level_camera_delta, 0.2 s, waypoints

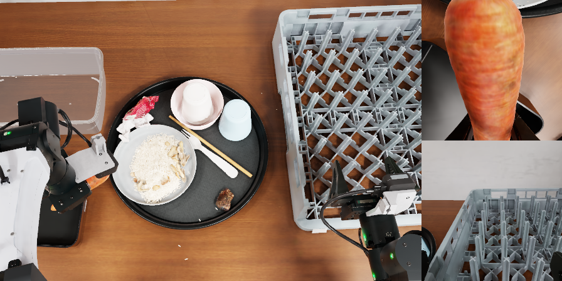R 274 706 226, -9 6 99, 100 4 9, 94. L -262 785 195, -1 100 -3, 60 -2 -80, 24. Camera 888, 0 93 36, 100 0 0

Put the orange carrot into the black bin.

R500500500 L470497501502505500496
